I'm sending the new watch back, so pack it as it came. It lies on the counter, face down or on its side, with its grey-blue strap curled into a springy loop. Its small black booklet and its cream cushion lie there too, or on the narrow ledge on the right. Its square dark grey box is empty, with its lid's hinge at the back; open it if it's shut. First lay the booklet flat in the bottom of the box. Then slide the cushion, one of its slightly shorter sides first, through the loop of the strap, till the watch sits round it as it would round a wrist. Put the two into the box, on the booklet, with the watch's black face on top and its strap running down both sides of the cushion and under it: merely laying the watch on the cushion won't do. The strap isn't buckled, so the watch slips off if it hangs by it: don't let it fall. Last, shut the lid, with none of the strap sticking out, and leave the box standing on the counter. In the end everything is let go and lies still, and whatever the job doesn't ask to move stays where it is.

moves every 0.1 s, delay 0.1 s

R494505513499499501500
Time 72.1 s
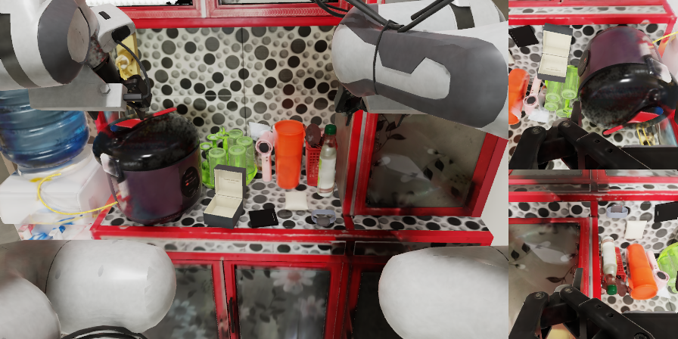C532 R550581414500588547400498504087e560536265 L432579423502587550400499506087e434537271

R487510525498498502500
R481514537497498502500
R481512534497498502500
R477513537497498503500
R475514539497498503500
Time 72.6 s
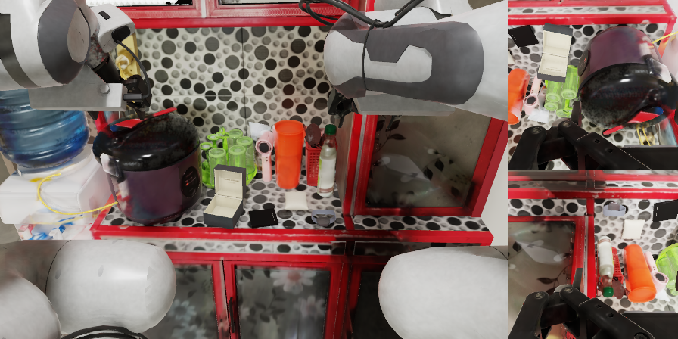C532 R547586421499589545400498503087e560529272 L432579423502587550400499506087e434537271

R472517541497498503500
R476513533497499503500
R475516533497499503500
R474519534497499503500
R471522536498499502500
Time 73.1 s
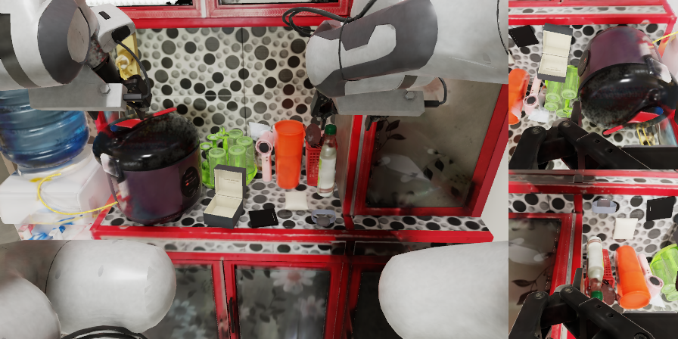C532 R541592431497591542400496501087e560520286 L432579423502587550400499506087e434537271

R476518529
R476521529498499502500
R477524529
R475527531498499501500
R480522526
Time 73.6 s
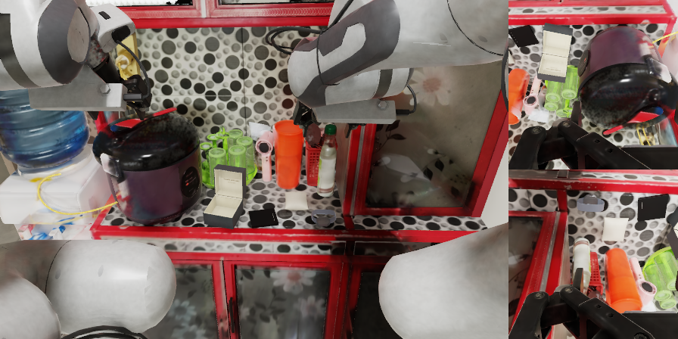C532 R533602441495592540400495499087e558513302 L432579423502587550400499506087e434537271

R481524526
R482527527499499500500
R480531528499499499500
R484525523
R483527523499499499500
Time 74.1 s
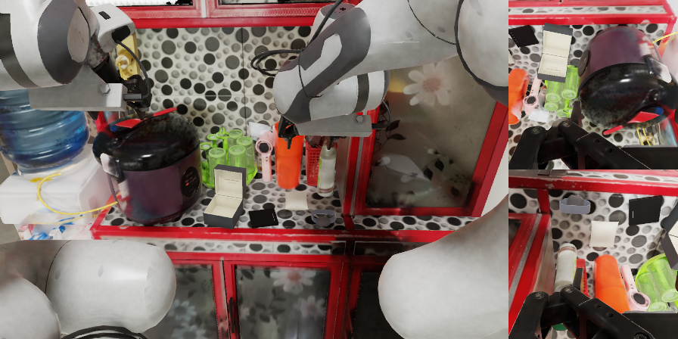C532 R525613447493593537400494497087e557511317 L432579423502587550400499506087e434537271

R482529523
R480534524499499499500
R484527520
R483529519499499499500
R482531519500498499500
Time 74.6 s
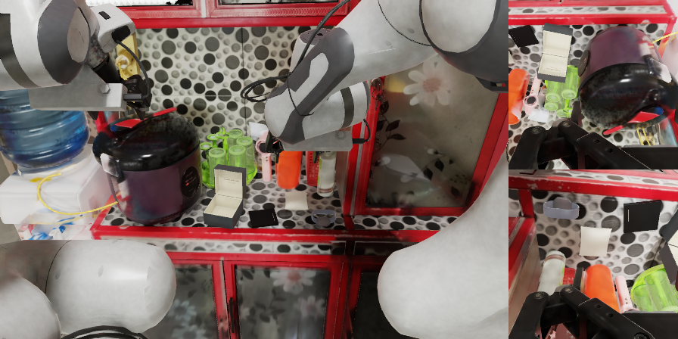C532 R519625452494594535400495495087e556511332 L432579423502587550400499506087e434537271

R479536519
R483529516
R483532515499499500500
R483533514499498500500
R480538513
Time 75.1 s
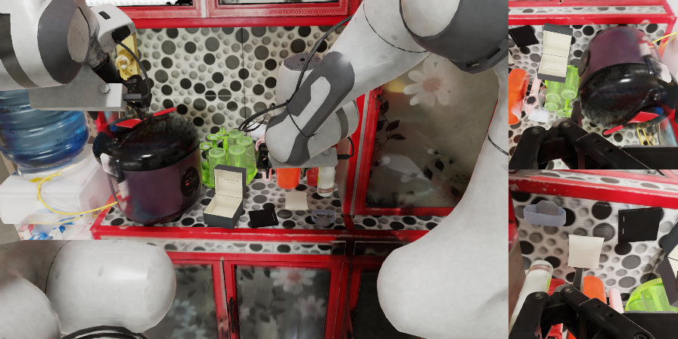C532 R513636455495594533400497493087e557513345 L432579423502587550400499506087e434537271

R483530512500498500500
R483533510
R482535509500498500500
R481537508500497499500
R484531507
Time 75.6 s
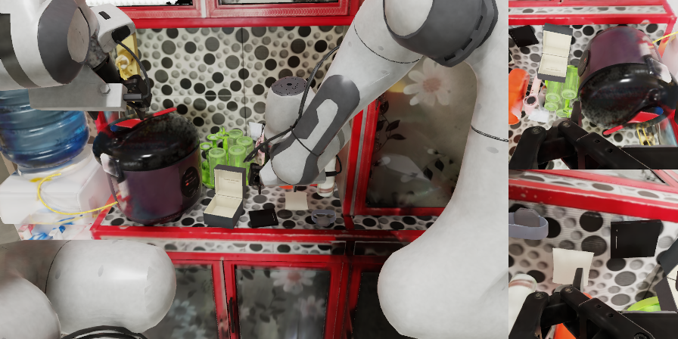C532 R508651456495595532401499490087e557518359 L432579423502587550400499506087e434537271

R486529507
R488524508500499500500
R490521507
R490518507501498499500
R492514506
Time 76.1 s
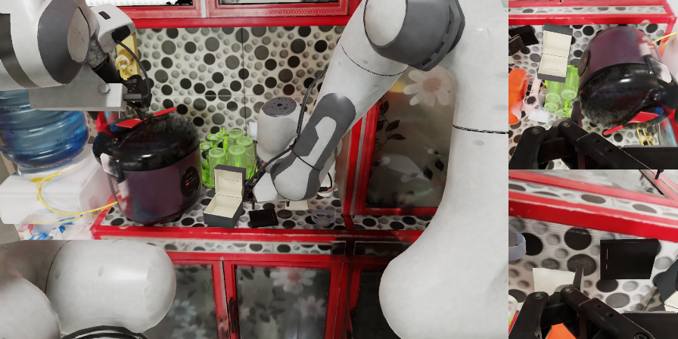C532 R504662456495595530401499487087e555523369 L432579423502587550400499506087e434537271

R493511506
R494509506
R494508506
R494507506
R494507505501499500500
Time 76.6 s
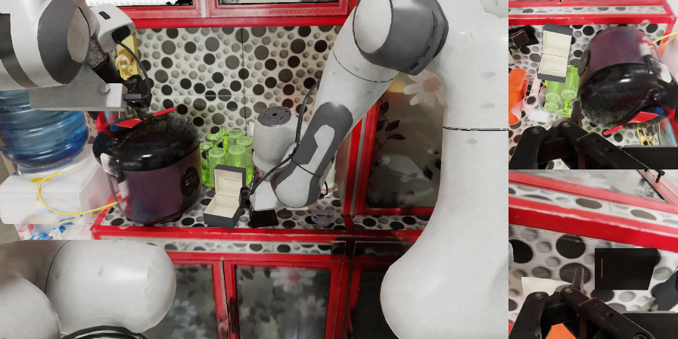C532 R502666456496595529401500486087e553526372 L432579423502587550400499506087e434537271

R496505506
R497502506
R498500506
R498499506
R499498506
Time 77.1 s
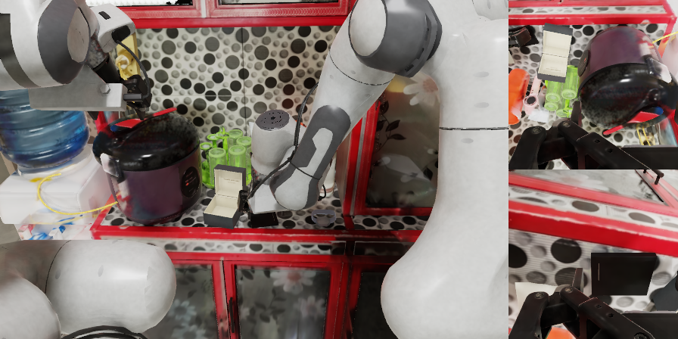C532 R501669456496596529401500486087e552527374 L432579423502587550400499506087e434537271

R499498505
R499499504
R499499502
hold
hold
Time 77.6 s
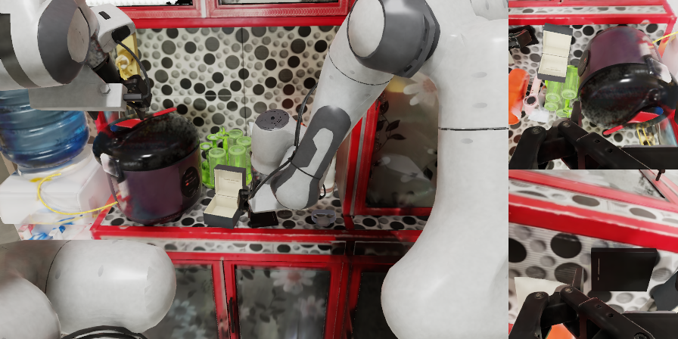C532 R501668457496595530401500485087e552527374 L432579423502587550400499506087e434537271

hold
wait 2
R499507503
R499514505
R498519507
R498520507
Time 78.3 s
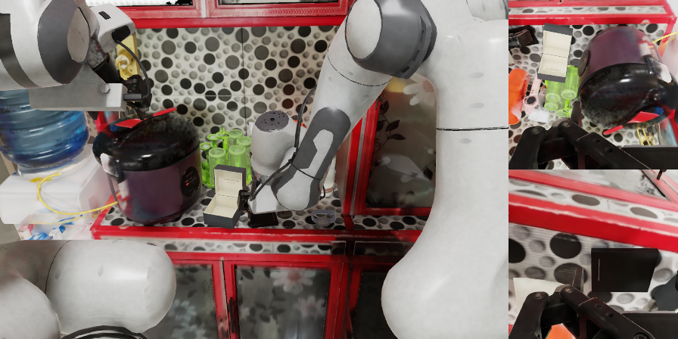C532 R501670458496595530401500485087e551528375 L432579423502587550400499506087e434537271

R497518507
R498512506
R498509505
R498508505
R498508505
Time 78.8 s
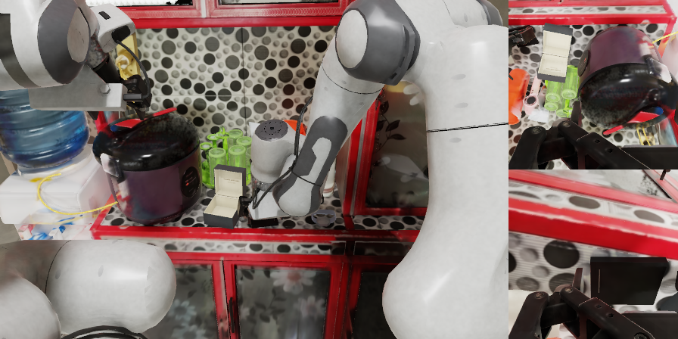C532 R500675459496595530401500485087e550532379 L432579423502587550400499506087e434537271

R498509505
R498509505
R498507504
R499504502
R499502502
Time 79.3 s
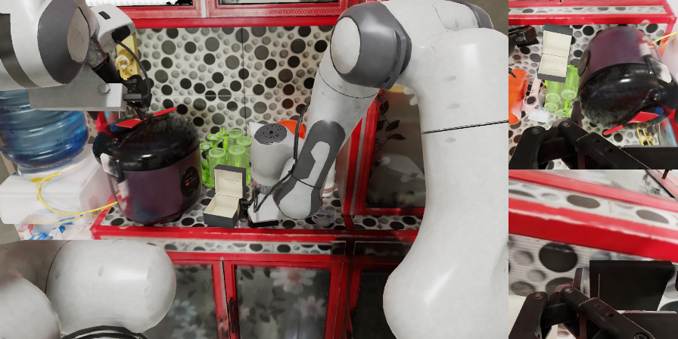C532 R500678460496595530401500485087e549534381 L432579423502587550400499506087e434537271

hold
R499499501500500500460
R500499500500500500460
R500500500500500500460
R500500499500500500460
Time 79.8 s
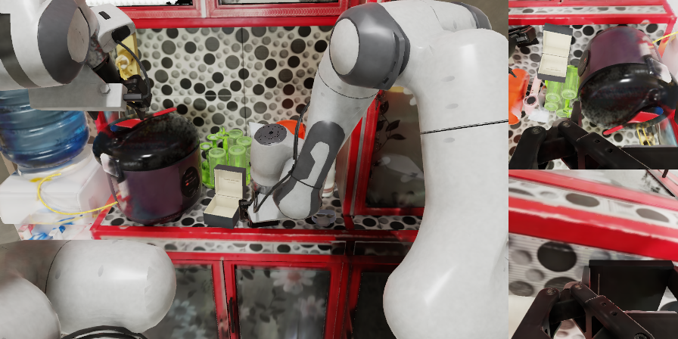C532 R500678461496595530401500485075e548535381 L432579423502587550400499506087e434537271

R500500499500500500460
R500500499500500500460
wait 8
R501490496
R501479494
R502468491499503499490
R503459488498505499490
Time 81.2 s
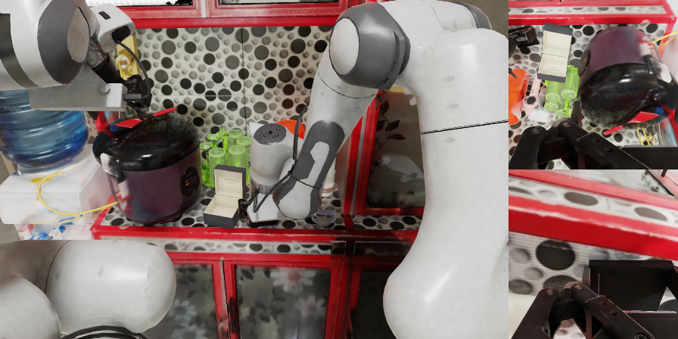C532 R499677461495595531401500485075e548534380 L432579423502587550400499506087e434537271

R506454484496510497490
R509453481494514495490
R506455478491516496490
R502459476488517497490
R494466477485516500490
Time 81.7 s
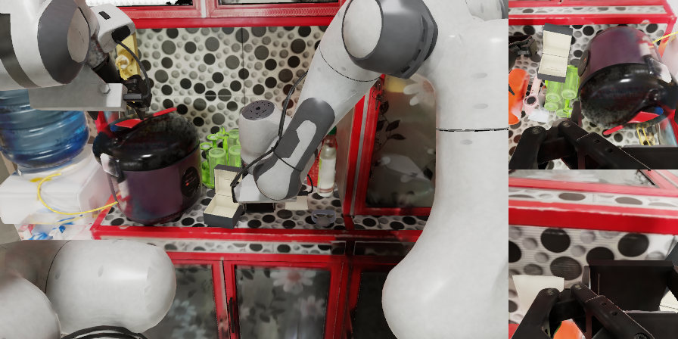C532 R497665459500596528400500499075e550527373 L432579423502587550400499506087e434537271

R488471480483515502490
R477479489481513505490
R468484496480512507490
R460491503480509510490
R454497508480506512490
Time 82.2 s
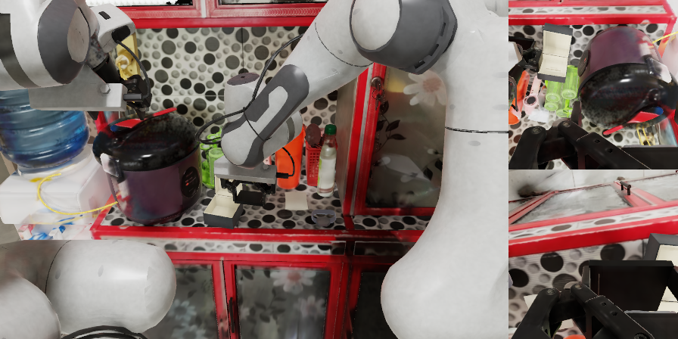C532 R489654454500600510402498522075e550525369 L432579423502587550400499506087e434537271

R459502508482504511490
R462504509484502511490
R466503508485501510490
R469501507487500510490
R473498506488499509490
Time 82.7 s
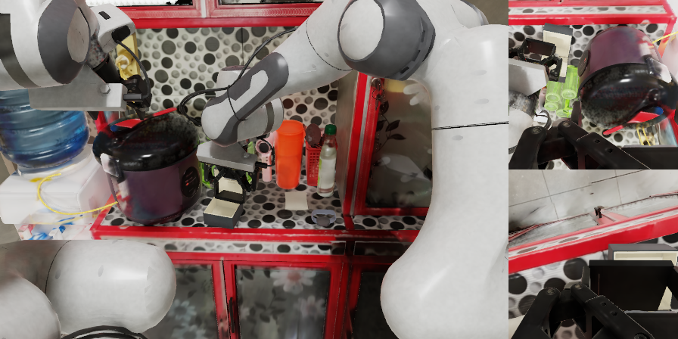C532 R477655457490599495405492529075e548532378 L432579423502587550400499506087e434537271

R477497504490499509490
R483495501491499507490
R488497501493499506490
R492499501494498505490
R494501501494498505490
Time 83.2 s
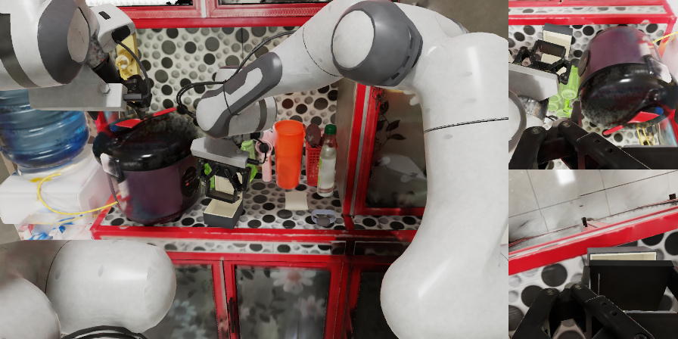C532 R471656459485598489406489531075e548537383 L432579423502587550400499506087e434537271

R495502501494498504490
R495502501494498504490
R495501501494498504490
R496498500495498504490
R497496498495498504490
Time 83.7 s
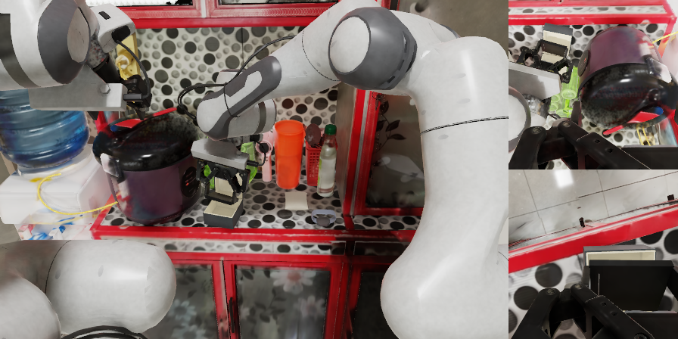C532 R470659461483598488406488532075e547540386 L432579423502587550400499506087e434537271

R497495497495498503490
R498494496495498503490
R498494496495498503490
R497494497496498503490
R498496498498499502490
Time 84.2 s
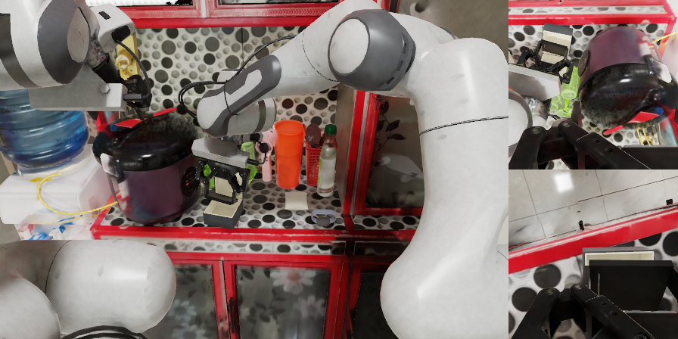C532 R470658461483597486406488531075e548541386 L432579423502587550400499506087e434537271

R499499499
hold
hold
hold
hold
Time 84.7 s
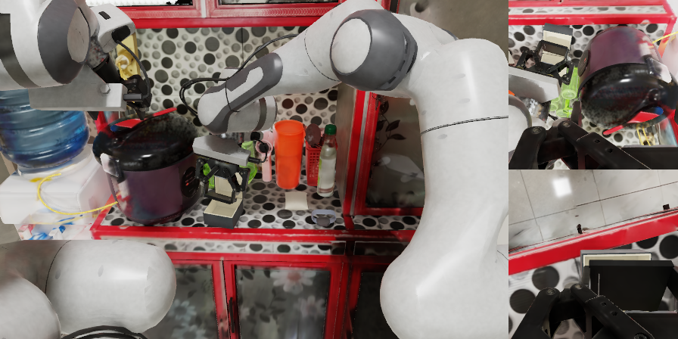C532 R469658461481597483406486530075e548541387 L432579423502587550400499506087e434537271

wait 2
R500504500
R500508500
R501512500
R501514501502500500490
R502512502
R504510504
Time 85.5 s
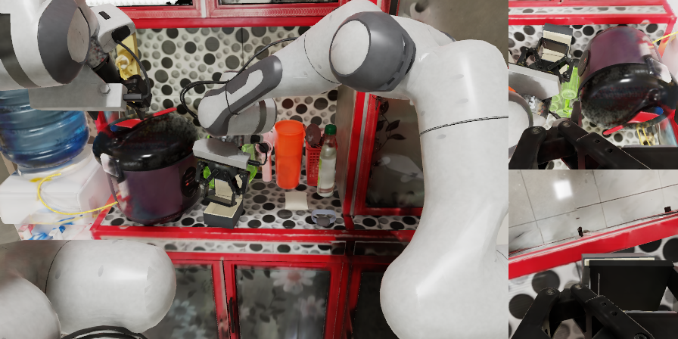C532 R469660460481597482406487530075e548542388 L432579423502587550400499506087e434537271

R505509505503499499490
R506510505503499498490
R505512507502500497490
R504514508502500496490
R502515511501499492490
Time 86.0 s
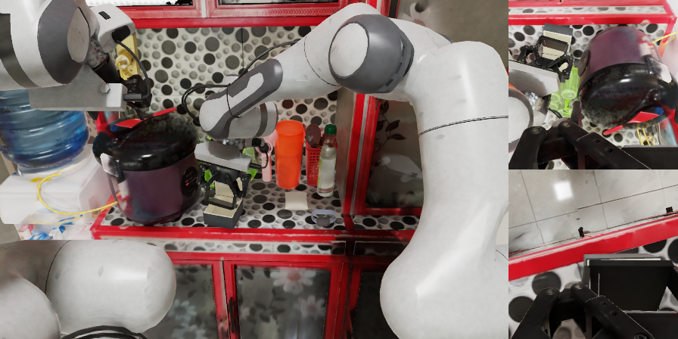C532 R470662460481596482406487531075e548543389 L432579423502587550400499506087e434537271

R501515513501499490490
R500513512500499489490
R499512512501500490490
R500511513501501490490
R501510513501501491490
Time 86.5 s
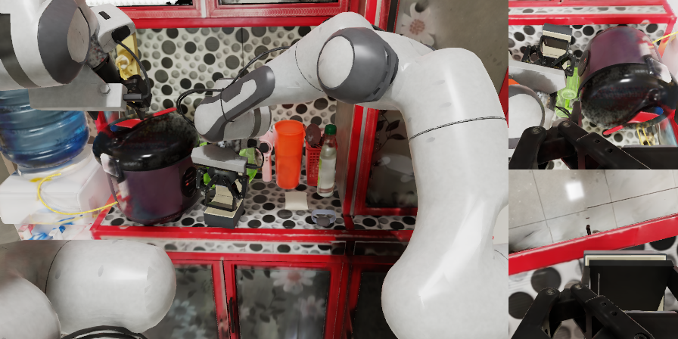C532 R470666462488597479404494529075e544548391 L432579423502587550400499506087e434537271

R503510513502501493490
R503510513502501495490
R504508511502501495490
R503506509502501495490
R503504507503501495490
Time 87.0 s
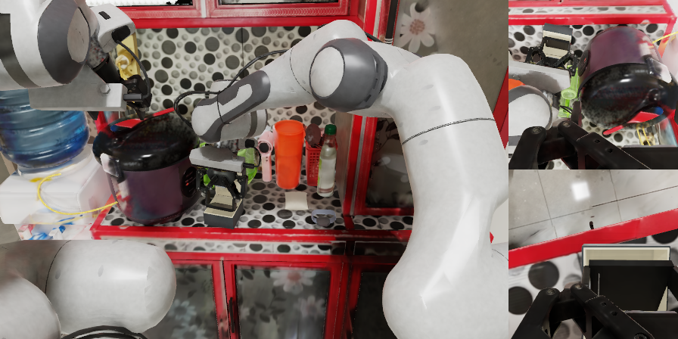C532 R470668464490597478405497530075e542551392 L432579423502587550400499506087e434537271

R502503506503500496490
R503503505503500496490
R503503505503500496490
R502503504502501496490
R501502502502501497490
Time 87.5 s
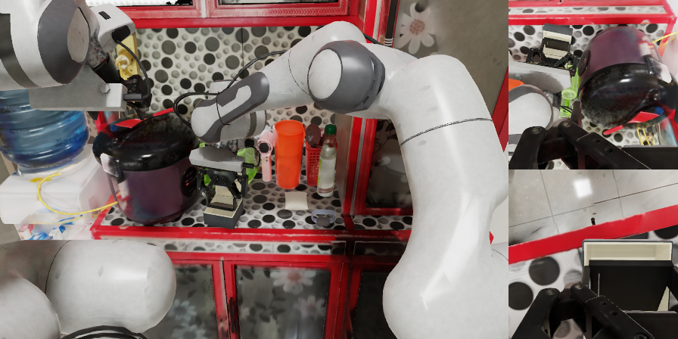C532 R470668465492598479404499529075e542552393 L432579423502587550400499506087e434537271

hold
hold
hold
hold
hold
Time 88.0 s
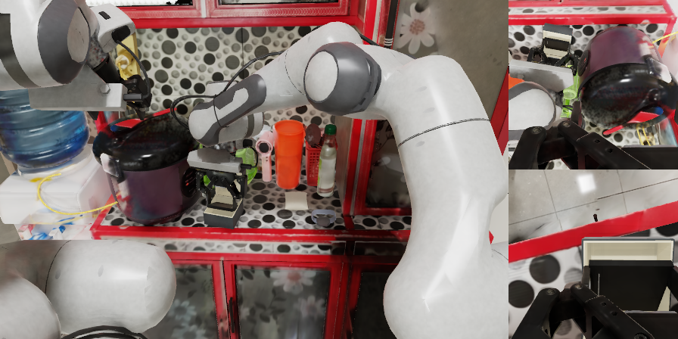C532 R470669466495598481405501530075e540552392 L432579423502587550400499506087e434537271

hold
hold
R499499499500500501514 L501503499495498494500
R499499499500500501512 L502507498491495489500
R498486493500500501512 L504509498486493483500
R496473487500500501506 L504509499484492480500
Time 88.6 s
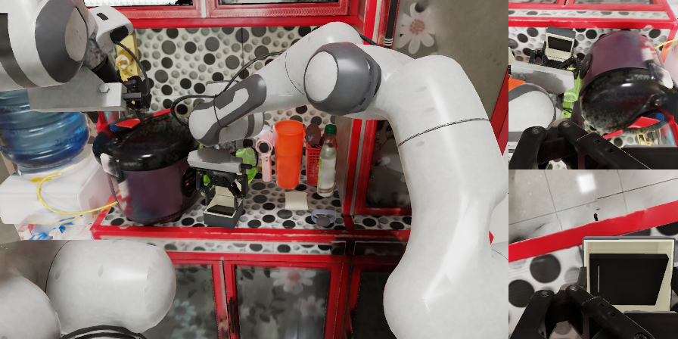C532 R470669466495598481405501530084e540552392 L432580422505588547400504504087e434536272

R499467480500504500500 L505507500482491479500
R504465474500508498500 L506507501482491479500
R515474469500515496495 L508506502482492479494
R523483466500521495495 L509506502482492478494
R531491468501525495493 L509506502482492478494
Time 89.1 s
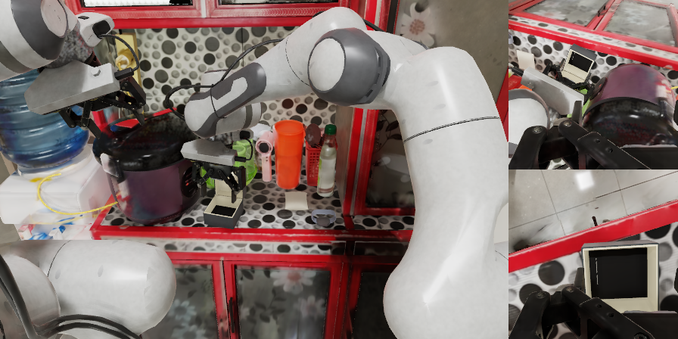C532 R470661462495598483408502538084e541545388 L432585420523592531404527491084e432529280

R536495472502527495500 L508505501481492478500
R541497475503527496494 L507505501481492479500
R544496477503528496500 L507504502482492479500
R547496480504528497493 L507504502482492479500
R550496482504528497500 L507503502482492479500
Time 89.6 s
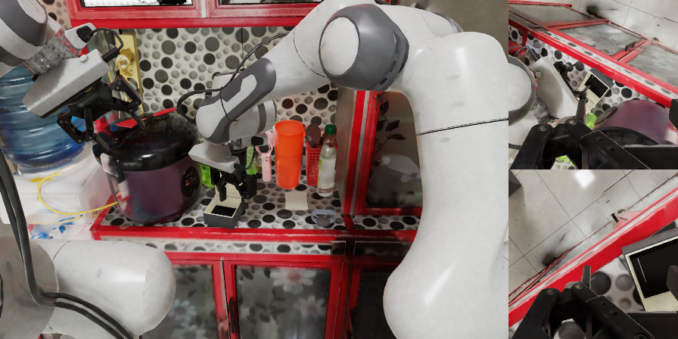C532 R481660456498599487425508566074e544536381 L434589419544589516416547473080e428522291

R552497486504528498495 L507503502483492479500
R553498488504527499500 L507502502483492480500
R541498490503521500500 L506500502487494484500
R541498491503520500500 L505499502487495485494
R541499493503520500500 L505499502487495485494
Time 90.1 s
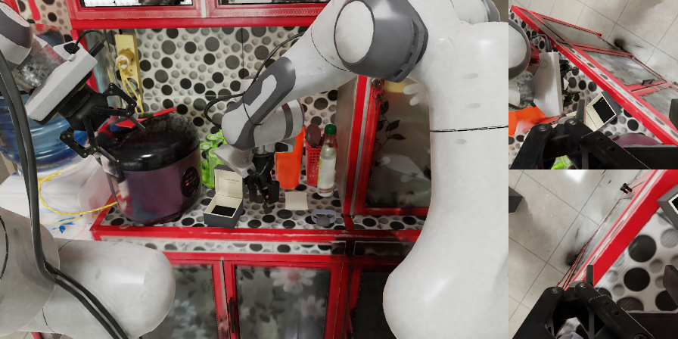C532 R499661455500600491449508586069e548529375 L436593419562578505431557456079e426517301

R538499494503519501500 L505498502488495486500
R541500496503519501494 L504499503488495486500
R543500498503519501494 L505499503488495486500
R542500498503519501495 L504499503489495486500
R544501499503519501500 L504499503489495485500
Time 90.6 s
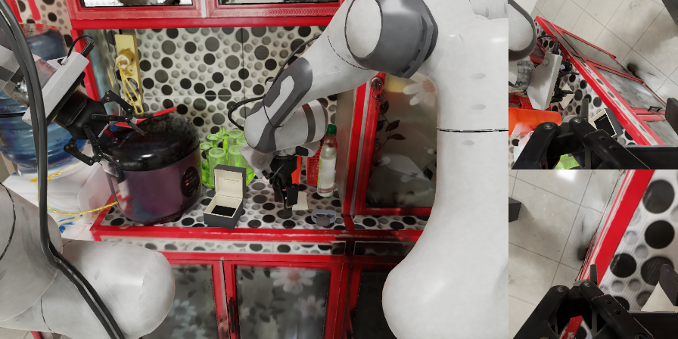C532 R514662457501600494470506595063e551527373 L437595418573568500444561444074e424515309

R544501499503520501500 L504499503488495485500
R544501500503519501500 L504499503488495485500
R544502500504519502494 L503499503488495486500
R543502500504519502494 L503499503488495486500
R540501499503518502500 L503499504489495487500
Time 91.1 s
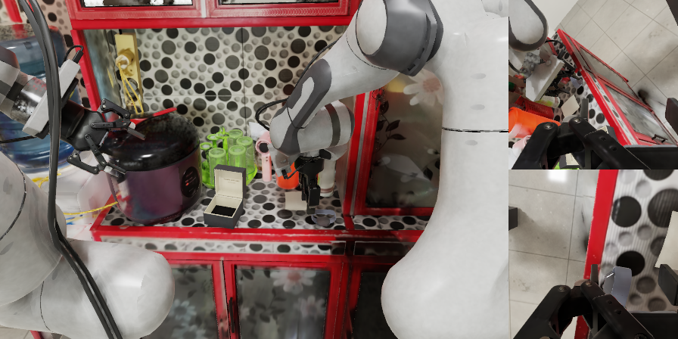C532 R532665460502600497492503600059e555526372 L438597417584555497458561432074e423513318

R530500497503514502500 L502498504492497489500
R516498495502509502500 L502499504490496487494
R505497494502505502500 L503499504488494484494
R499496493502503502500 L503501504485493481494
R498495493501502502500 L502504504484493480500
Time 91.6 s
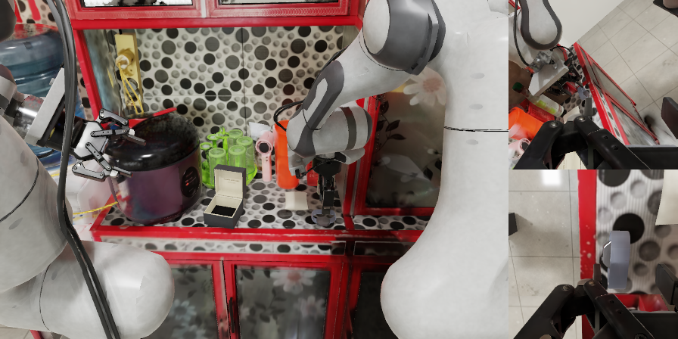C532 R541666461502600498505501600056e557525372 L439598417592540497473557422068e423512327

R498495493501502502500 L502506504483493480500
R498496493501502502500 L502507505483492480500
R498496494 L501507505484492480500
R498497495 L501507505484492480500
R499498497 L501507504484492480500
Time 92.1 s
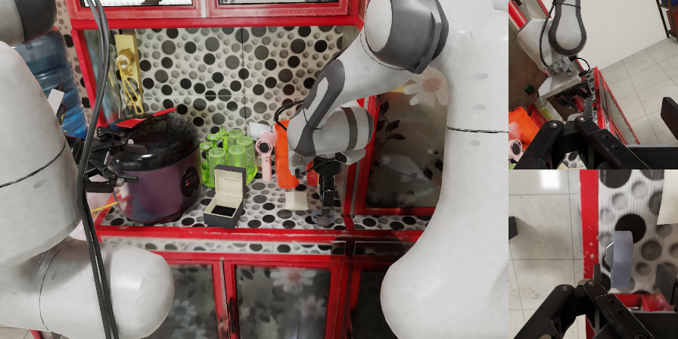C532 R541665460501600499507501600056e557525371 L441601417599516501494544410067e425512343

L500507504484492481500
L499505503488494485500
R499501501 L499504503488493485494
R499502502 L499503503488493484494
R500502502 L499501503490494486500
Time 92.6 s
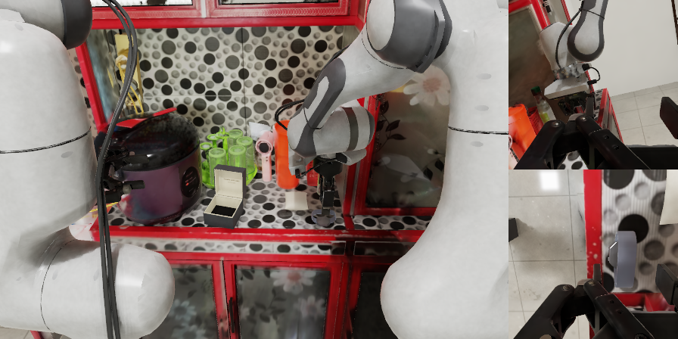C532 R541664459500600500508500600056e557524370 L441604417600499507507529405065e426516359

R500502502 L499500503494495490500
R500502502 L499498503497497494500
R500502502 L500495504499498496500
R500502502 L500493504500499497500
R500502502 L500492504500499497500
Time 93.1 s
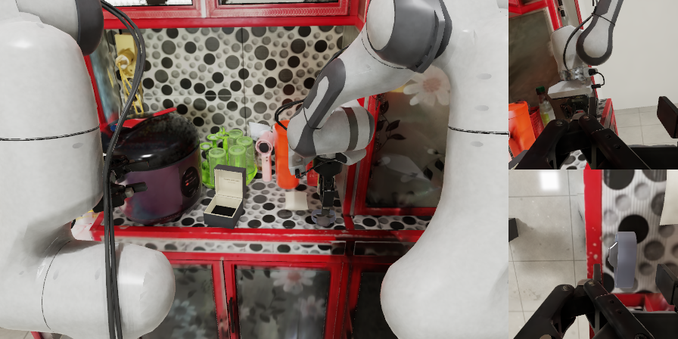C532 R541664459500600500507500600056e557524370 L441606417599490512514519403061e426519366

R500502502 L500494503
R500502502 L499496502
R500501502 L499498501
R500501502
R500500502
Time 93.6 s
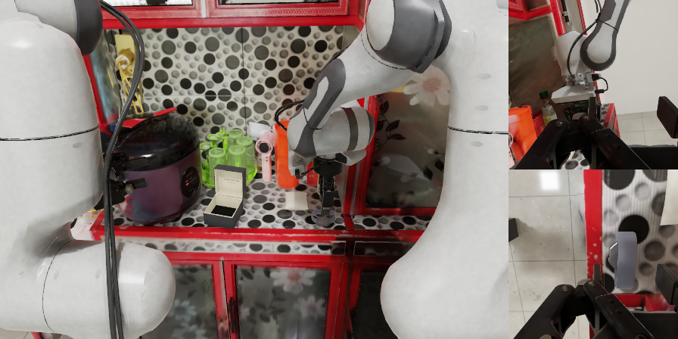C532 R541665459500600500507500600056e557524370 L441605417598488513515519403061e426519366

R500500502
hold
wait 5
R500506499
R501512499
R501518499
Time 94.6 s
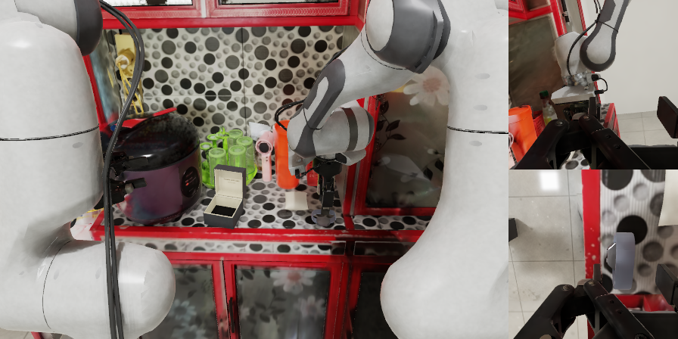C532 R541665459500600499507501600056e557524371 L441605417598488513515519403061e426519366

R501521500
R501516501
R501515501
R501513502
R501512502
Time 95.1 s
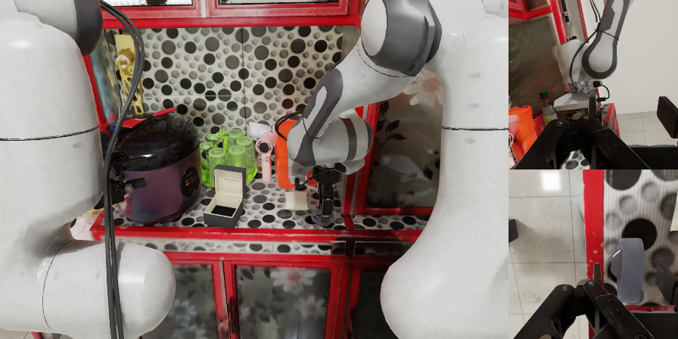C532 R541671459500600499507501600056e557527374 L441605417598488513515519403061e426519366

R501508502
R502508502
R502508502
R502509502
R502510502
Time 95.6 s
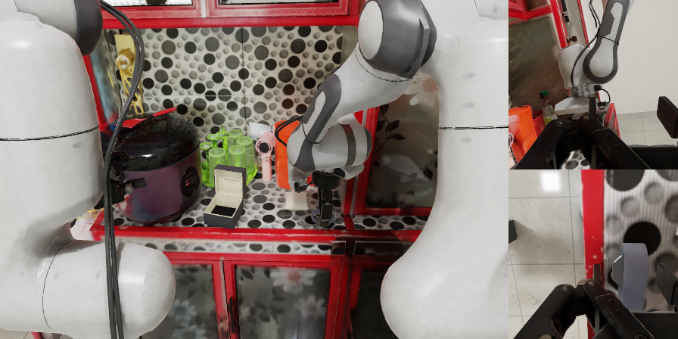C532 R541675459500600499507501600056e557528376 L441605417598488513515519403061e426519366

R502508502
R503505502
R503502502
R503500502
R503500501
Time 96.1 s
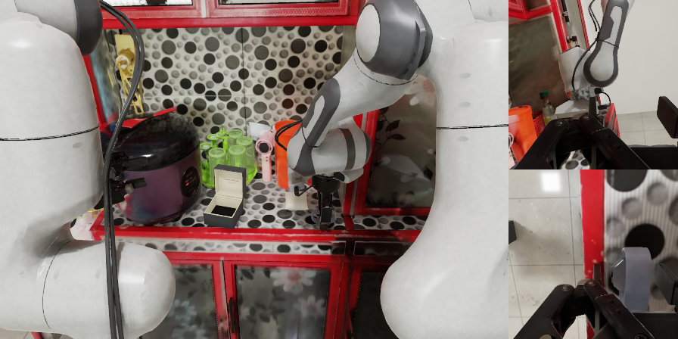C532 R540677459499600499507501600056e557530378 L441605417598488513515519403061e426519366

R503500501
R503500501
R502500500
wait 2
R500500499500499500460
R500500499500499500460
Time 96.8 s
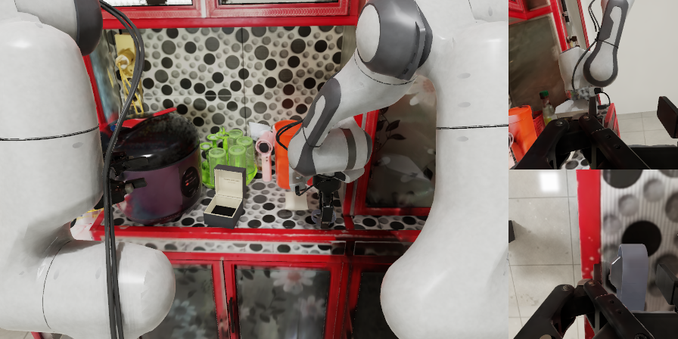C532 R541677459499600499508501600055e557530378 L441605417598488513515519403061e426519366

R500500499500499500460
R500500499500500500460
R500500499500500500467
R500500499500500500468
R500500499500500500468
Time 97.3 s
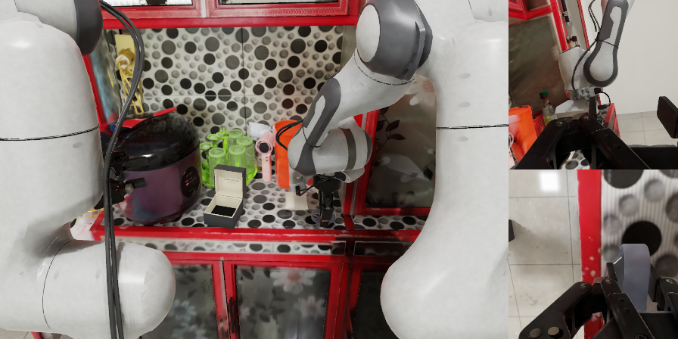C532 R541677459499600499507501600032e557530377 L441605417598488513515519403061e426519366

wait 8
R500489499
R500478499
R499467498501499500490
R498458496501498500490
R495455491502494502490
R491455487503490503490
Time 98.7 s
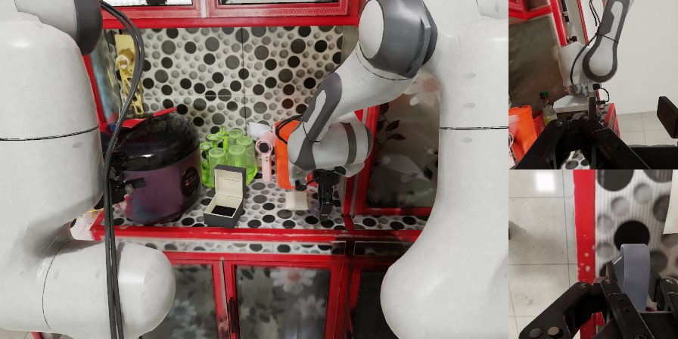C532 R541673461499600502506498600032e557528375 L441605417598488513515519403061e426519366

R486459483504485505490
R481462480506482507490
R479464480508480508490
R480465481509479508490
R482466482510478508490
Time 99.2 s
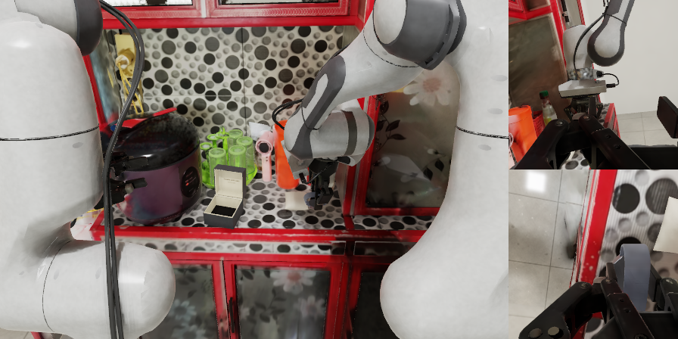C532 R534660457492599509484490598032e558520364 L441605417598488513515519403061e426519366

R482466483510478508490
R482465483510478508490
R482465484510478508490
R482465484511478508490
R482465485511478508490
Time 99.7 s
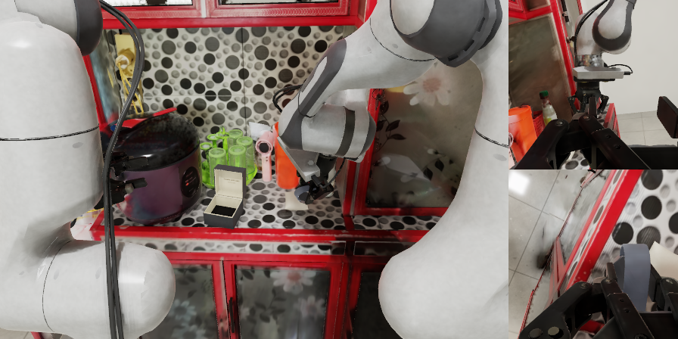C532 R526650452478596517459476588032e558515354 L441605417598488513515519403061e426519366

R481465485511478507490
R481465485511478507490
R479465485511477508490
R477465484510477508490
R475464483510476509490
